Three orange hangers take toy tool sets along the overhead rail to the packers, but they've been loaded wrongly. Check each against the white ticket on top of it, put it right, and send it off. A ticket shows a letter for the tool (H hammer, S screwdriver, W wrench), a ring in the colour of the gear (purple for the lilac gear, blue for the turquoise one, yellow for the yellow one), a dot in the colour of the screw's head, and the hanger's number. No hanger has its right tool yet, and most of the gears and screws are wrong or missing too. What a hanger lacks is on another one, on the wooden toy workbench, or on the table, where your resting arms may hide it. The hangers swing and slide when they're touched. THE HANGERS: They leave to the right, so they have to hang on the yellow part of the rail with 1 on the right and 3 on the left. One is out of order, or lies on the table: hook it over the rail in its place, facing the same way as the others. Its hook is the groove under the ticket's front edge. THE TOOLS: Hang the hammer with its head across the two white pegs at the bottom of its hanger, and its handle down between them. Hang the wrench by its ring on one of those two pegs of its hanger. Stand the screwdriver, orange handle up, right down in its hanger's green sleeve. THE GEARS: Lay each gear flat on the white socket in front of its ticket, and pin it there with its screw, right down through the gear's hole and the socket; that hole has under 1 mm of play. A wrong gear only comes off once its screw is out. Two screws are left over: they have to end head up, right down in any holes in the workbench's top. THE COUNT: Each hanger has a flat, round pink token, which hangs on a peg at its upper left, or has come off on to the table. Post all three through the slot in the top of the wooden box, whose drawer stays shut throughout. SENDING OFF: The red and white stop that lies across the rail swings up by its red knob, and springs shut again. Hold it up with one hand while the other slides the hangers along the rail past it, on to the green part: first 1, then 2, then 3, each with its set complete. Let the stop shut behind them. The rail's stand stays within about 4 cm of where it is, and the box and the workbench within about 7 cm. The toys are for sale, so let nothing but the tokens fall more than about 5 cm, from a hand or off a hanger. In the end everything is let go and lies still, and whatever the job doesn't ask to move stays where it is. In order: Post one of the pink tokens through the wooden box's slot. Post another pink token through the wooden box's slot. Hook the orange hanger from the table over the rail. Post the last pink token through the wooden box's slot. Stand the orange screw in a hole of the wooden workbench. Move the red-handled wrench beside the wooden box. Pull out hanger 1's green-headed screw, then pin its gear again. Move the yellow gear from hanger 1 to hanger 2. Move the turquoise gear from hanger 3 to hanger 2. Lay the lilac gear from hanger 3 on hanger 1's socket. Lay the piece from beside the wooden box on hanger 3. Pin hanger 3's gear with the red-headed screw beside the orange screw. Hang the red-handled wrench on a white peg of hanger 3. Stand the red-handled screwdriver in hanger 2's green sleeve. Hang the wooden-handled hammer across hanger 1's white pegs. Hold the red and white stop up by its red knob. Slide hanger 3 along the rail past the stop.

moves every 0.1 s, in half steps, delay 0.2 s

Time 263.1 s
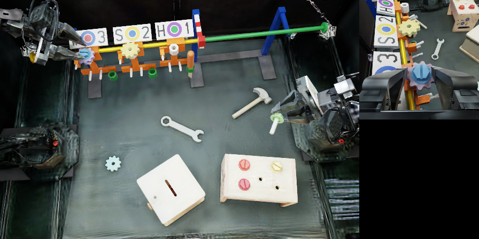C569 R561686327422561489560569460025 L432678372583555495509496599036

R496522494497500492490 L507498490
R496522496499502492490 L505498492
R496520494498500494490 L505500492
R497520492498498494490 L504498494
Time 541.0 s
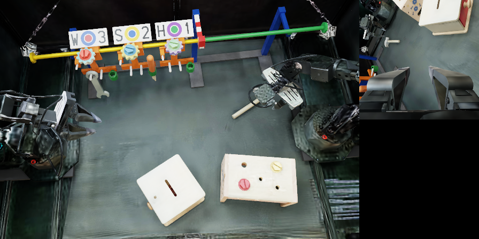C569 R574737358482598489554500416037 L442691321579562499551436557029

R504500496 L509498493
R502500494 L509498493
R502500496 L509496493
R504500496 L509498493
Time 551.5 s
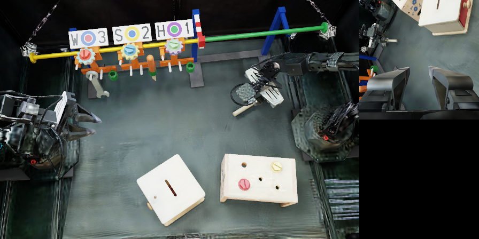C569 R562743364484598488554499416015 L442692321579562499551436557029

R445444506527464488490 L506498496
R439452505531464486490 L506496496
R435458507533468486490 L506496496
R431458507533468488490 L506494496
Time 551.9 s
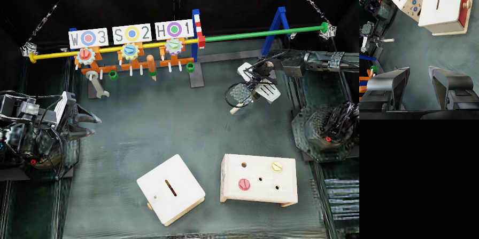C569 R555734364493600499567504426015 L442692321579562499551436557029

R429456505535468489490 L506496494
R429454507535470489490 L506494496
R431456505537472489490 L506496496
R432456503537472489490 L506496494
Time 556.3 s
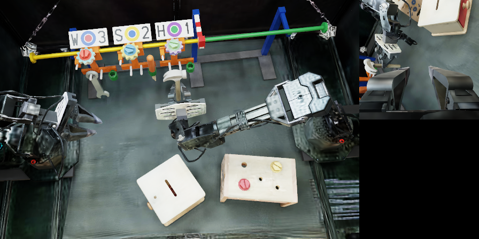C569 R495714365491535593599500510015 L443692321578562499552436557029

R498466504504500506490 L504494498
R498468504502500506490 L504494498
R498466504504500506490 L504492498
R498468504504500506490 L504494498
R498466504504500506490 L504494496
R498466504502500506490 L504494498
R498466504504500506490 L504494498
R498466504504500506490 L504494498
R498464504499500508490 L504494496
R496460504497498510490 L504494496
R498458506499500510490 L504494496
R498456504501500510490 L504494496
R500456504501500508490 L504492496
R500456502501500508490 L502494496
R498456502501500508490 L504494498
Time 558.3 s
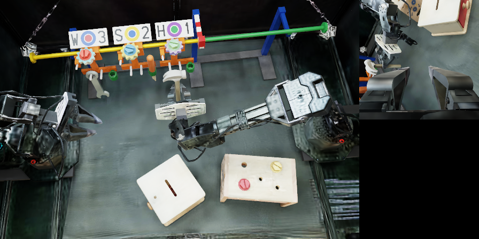C569 R495715365491536593599500510015 L443692321578562499552436557029

R498454504501500508490 L504494498
R498452504501500510490 L504494496
R498454504503500510490 L504494498
R498454504503500510490 L504494498
R498454504501500510490 L504494498
R498454504501500510490 L504494498
R498454504503500508490 L504494498
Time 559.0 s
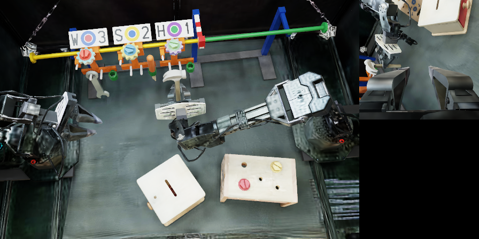C569 R495715366491536593599500510015 L443692321578562498552437557029

R498454504501500510490 L504494498
R498454504501500510490 L504492498
R498452504503500510490 L502496498
R498456502501498508490 L504494498
R498454504503500510490 L504494498
R500456504503500508490 L504494498
R498454502503500508490 L504494498
R498456504503500508490 L504494498
R498454504501500510490 L504494498
R500456504501500510490 L504494498
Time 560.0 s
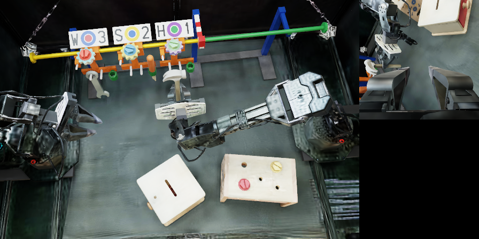C569 R495714366491536593599500510015 L443692321578562499552436557029

R498446504501500510490 L504494498
R498438504501500508490 L504494498
R500440504503500508490 L504494498
R500446504503500510490 L504496498
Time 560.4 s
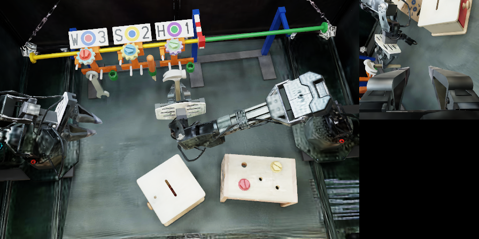C569 R495714366490536593599500510015 L443692321578562498552437557029

R500452504501500510490 L504494498
R500452504501500510490 L504494498
R498454504501500510490 L504494498
R500454504501500508490 L502496498
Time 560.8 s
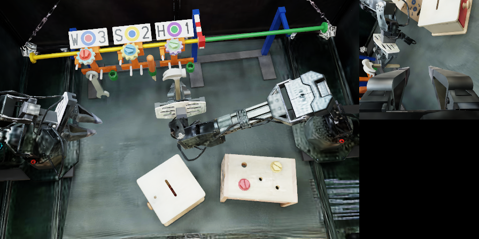C569 R495712366490536593599500510015 L443692321578562499552436557029

R500454504503500508490 L504494498
R498454504503500508490 L504494498
R498452504503500510490 L504494498
R498452504501500510490 L504494498
R500454504501500508490 L504492498
R498456504501500508490 L504494498
R500454504503500508490 L502494498
R498454504503500510490 L502494498
R498454504503500510490 L502494498
R498454504503500510490 L502494498
R500454504501500510490 L502496498
R500456504501500508490 L502494496
R498454504503500508490 L502494498
R498456502501500510490 L502494498
R498454504503500510490 L504492498
R498456504503500508490 L502494498
R500456504501500508490 L502494498
R500456504501500508490 L504494498
R498456502501500510490 L502494498
R497458520503500510490 L502494498
R495460536503498510490 L504492498
R494462548503500510490 L502494498
R496460548503500510490 L502494498
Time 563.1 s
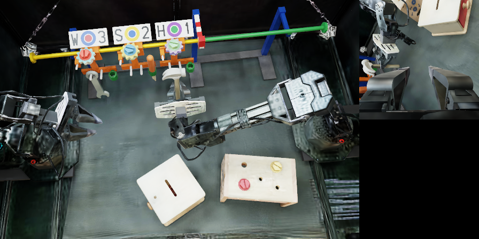C569 R494712367490536593599501511015 L443692321578562498552437557029

R499462536503500508490 L502494498
R500464528503500508490 L502496498
R500466524503500508490 L502496498
R500466522503498508490 L502494498
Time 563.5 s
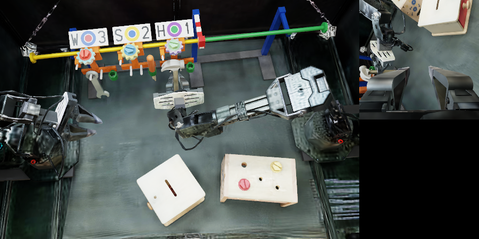C569 R494712374490536593599502510015 L443692321578562498552437557029

R502468522506500506490 L502494498
R503470518506500506490 L502494498
R501476514504500506490 L502494498
R501482512504500504490 L502494500
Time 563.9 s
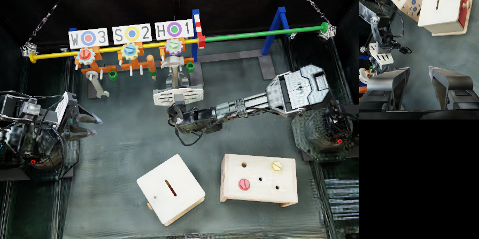C569 R493712377489535593599503510015 L443692321578562498552437557029

R503482510 L502494498
R504480506 L502494498
R504476504 L504494498
R502474504 L502494500
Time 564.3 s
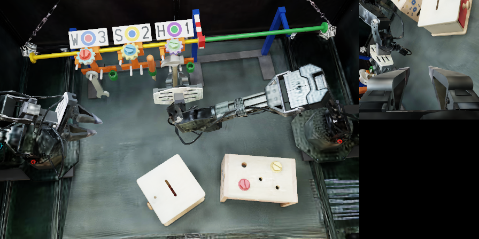C569 R493713378489536593599504510015 L443692321578562498552437558029

R502476504 L502494498
R502474504 L502494498
R502472504 L502494498
R502474504 L502494498
R502472506504498504490 L502494498
R502472504 L502494498
R502476504 L502494498
R504474504 L502494498
R504474504 L502494498
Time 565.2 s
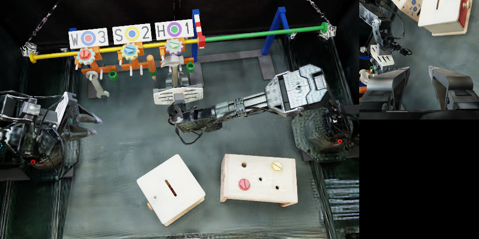C569 R493714378489535593599503511015 L443692321578562498552436557029

R502474504502500506490 L502494498
R502472504502500506490 L502494498
R502472504 L502494498
R502472504 L502494500
R502472504502502506490 L502496498
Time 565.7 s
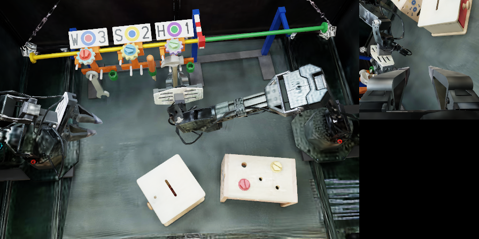C569 R493714378489535593599503511015 L443692321578562499552436557029

R504472504 L502496498
R504472504 L502494500
R502472502502500506490 L502494500
R502472502 L502494498
R502472502 L502494498
R502472504 L502496500
R502470502 L502496498
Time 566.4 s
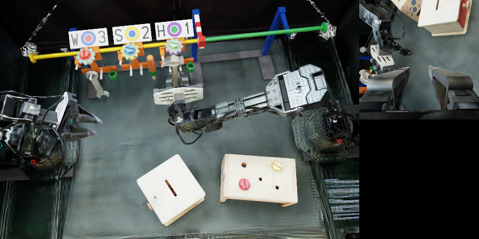C569 R493714378489535593599503511015 L443692321578562499552436557029

R502472504 L502494498
R502472502 L502494498
R502476502 L502494498
R504484504 L502494500
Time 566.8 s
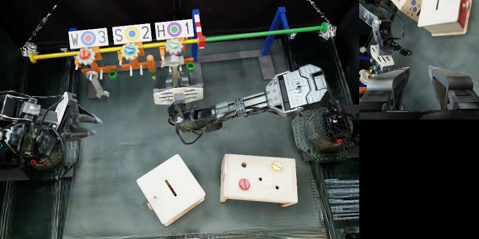C569 R493714378489535593599503511015 L443692321578562498552437557029

R502486502 L502494498
R502484502 L502496498
R502482504 L502496498
R502482502 L502494498
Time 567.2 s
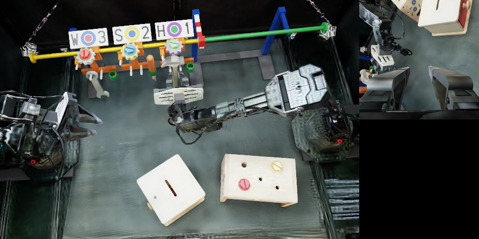C569 R493714378489535593599505511015 L443692321578562499552436557029

R502484502 L502494498
R502484502 L502494498
R502484502 L502494498
R502484502 L502494498
R502484502 L502494498
R502492502 L502494498
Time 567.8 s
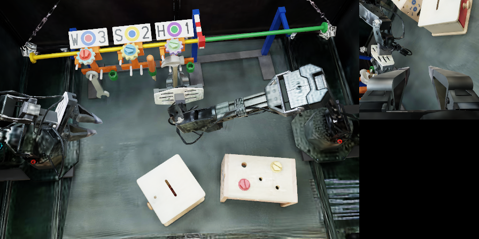C569 R493713378488534593599505511015 L443692321578562499552436557029

R500496502 L502496498
R500496502 L502494498
L502494498
R500496502 L502496498
R500496500 L502494498
R500496502 L502494498
R500496502 L502494498
R500496502 L502496498
L502494498
L502494498
L502494498
L502496498
L502496498
L502496498
L502494500
L502494498
L502494498
L502496498
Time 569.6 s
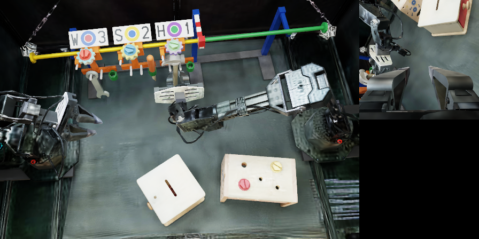C569 R493713378488534593599506511015 L443692320578562498552437558029

R498506496
R498510496
R498510498
R498516496
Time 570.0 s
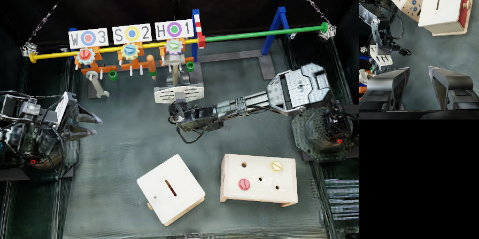C569 R493712378488534593599506510015 L443692321578562499552436557029

R498522496 L502494500
R496522496
R498522494
R498522496
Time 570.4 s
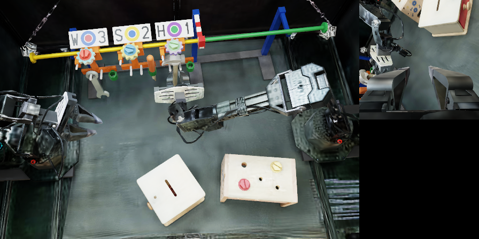C569 R493713378488534593599507510015 L443691320579562498552437558029

R498518496
R498518498
R498516496
R498518496
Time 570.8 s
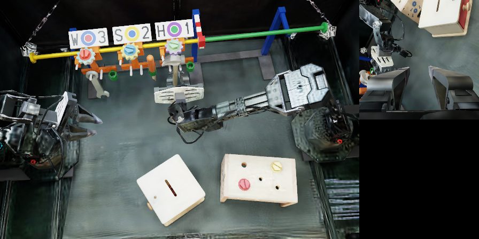C569 R493713378488534593599507510015 L443691320579562498551436558029

R498518498
R498518498
R498518496
R498518496
R498516496
R498518496
R498518496
R498516496
R498514496
R500510498
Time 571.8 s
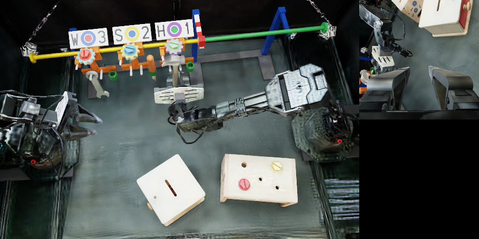C569 R493714378488534593599506510014 L443691321579562498551436558029

R498506496
R500504498
R498502496
hold
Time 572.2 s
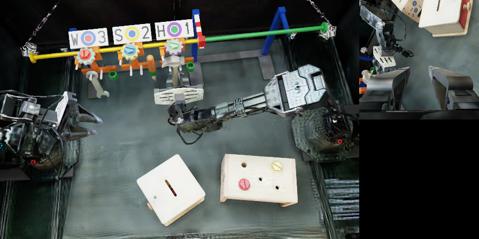C569 R493715378488534593599506510014 L443691321579562498551436558029

hold
hold
R498500496
R498500496
R498500496
R500502500500500498514
R500500498500500500513
R500500498500500500511
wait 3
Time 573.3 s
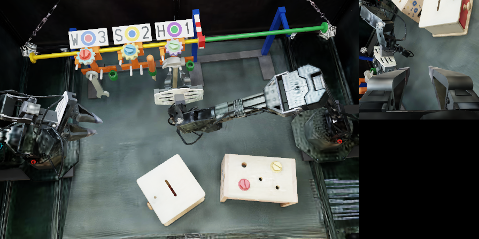C569 R493715378488534593599506510027 L443691321579562498551436558029

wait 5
R502492476500500500511 L511496517492486505471
R506484452500500500511 L522490534485474511471
R504484452500498500506 L522484548479464510485
R501480466 L518482552477462506500
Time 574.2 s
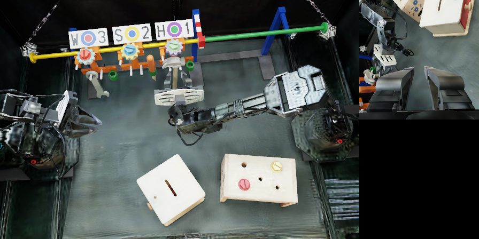C569 R494715375489534594599505510036 L445690323577564501549440563000

R502476478500500506500 L508476551476460500500
R504472478499502512500 L500476550476460496500
R506468478500504526500 L492474550476460494500
R504466478499504540500 L486474549479460492500
